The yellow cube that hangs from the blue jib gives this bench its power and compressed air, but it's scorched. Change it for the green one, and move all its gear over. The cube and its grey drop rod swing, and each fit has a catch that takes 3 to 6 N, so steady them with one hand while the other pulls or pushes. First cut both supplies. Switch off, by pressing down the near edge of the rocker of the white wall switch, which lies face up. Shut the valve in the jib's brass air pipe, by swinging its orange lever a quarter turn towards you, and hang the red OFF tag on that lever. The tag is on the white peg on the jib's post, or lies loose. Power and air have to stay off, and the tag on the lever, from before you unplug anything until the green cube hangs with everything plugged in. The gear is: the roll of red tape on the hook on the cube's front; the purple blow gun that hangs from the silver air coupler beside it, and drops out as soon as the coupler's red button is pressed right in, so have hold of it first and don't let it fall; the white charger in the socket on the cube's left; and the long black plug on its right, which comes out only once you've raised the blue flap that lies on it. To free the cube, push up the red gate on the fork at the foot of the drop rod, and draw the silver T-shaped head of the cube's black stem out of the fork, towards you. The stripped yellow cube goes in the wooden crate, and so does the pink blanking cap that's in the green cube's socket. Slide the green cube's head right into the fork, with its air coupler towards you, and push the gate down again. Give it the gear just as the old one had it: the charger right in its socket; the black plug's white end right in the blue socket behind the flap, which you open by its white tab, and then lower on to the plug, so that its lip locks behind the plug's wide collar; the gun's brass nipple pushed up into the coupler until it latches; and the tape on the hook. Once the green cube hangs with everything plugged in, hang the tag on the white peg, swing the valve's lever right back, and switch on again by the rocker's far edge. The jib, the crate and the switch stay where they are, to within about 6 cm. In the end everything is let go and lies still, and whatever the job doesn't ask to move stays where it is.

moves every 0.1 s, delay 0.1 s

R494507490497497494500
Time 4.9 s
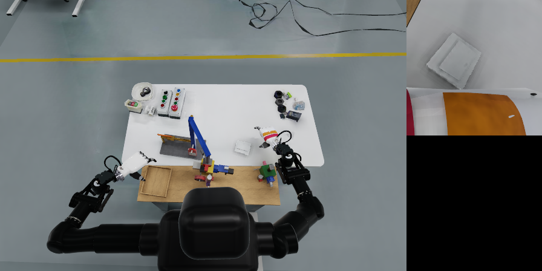C564 R578780385442580515477466591094e610730281 L433768333552584482549489587094e382705255

R488514481494493487500
R485516476492491485500
R486515477492491486500
R485514478493491486500
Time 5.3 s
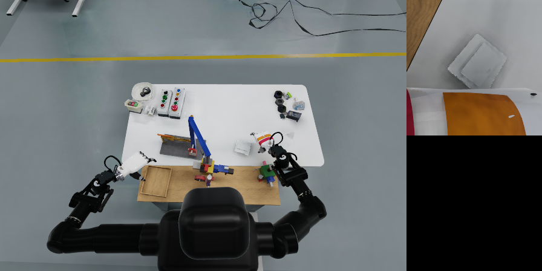C564 R574787376458591501462482591094e611729281 L433768333552584482549489587094e382705255

R486514480494492486500
R490508488496495491500
R491506490497496494500
R492507489497496493500
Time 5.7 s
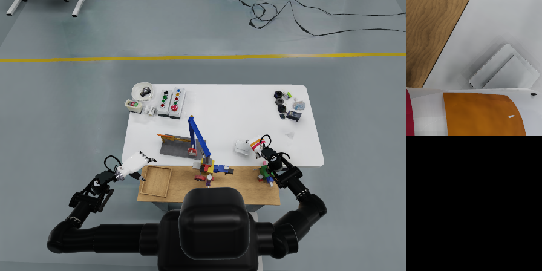C564 R570792369473596491453495588094e610727283 L433768333552584482549489587094e382705255

R491507489496496493500e499493508
R493505492497496494500e500492509
R497502496499497496500
R499504498
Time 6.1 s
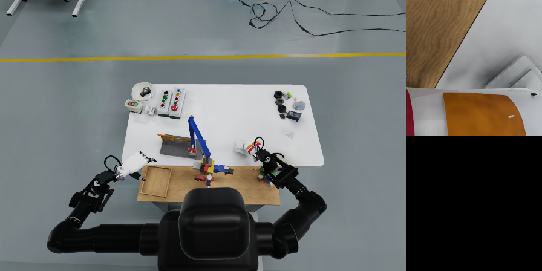C564 R567794366482597486449503586094e610726285 L433768333552584482549489587094e382705255

R500506500
R500507500
R500508499
R499508499
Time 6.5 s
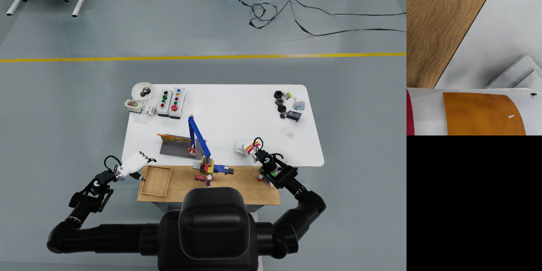C564 R567796366482597487448502586094e609726285 L433768333552584482549489587094e382705255

R499506499e500496504
R499503499e501494504
R502499501
hold
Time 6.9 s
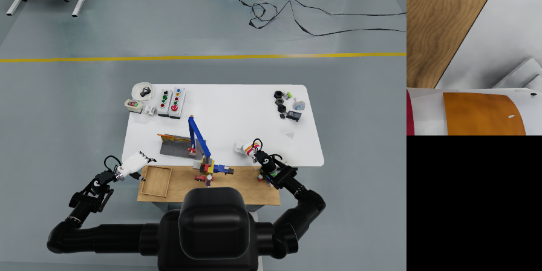C564 R567798365482597486448503586094e609726286 L433768333552584482549489587094e382705255

hold
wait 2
R500502501
R500505500
R500506500
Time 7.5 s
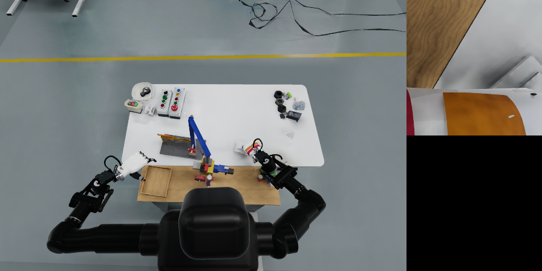C564 R567799366482597486448502586094e609726286 L433768333552584482549489587094e382705255

R499507499
R499508499
R500508499
R500502499
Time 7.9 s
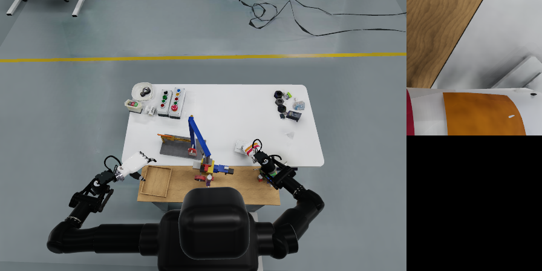C564 R567801366482597487448502586094e609726286 L433768333552584482549489587094e382705255

R500497498e502493503
R500494498e503492503
R501492500
R500493500
